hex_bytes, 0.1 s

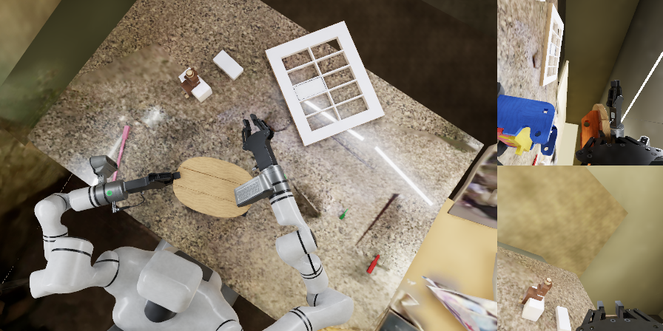R 10 863 212, -34 19 92, 72 -58 39, 21. L -186 923 75, 97 3 23, -2 -98 18, 11. Camera 1163, 1 99 11, 100 -1 0

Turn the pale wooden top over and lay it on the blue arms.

80A7FF804800800800A428067CB8668247AC87BFFF
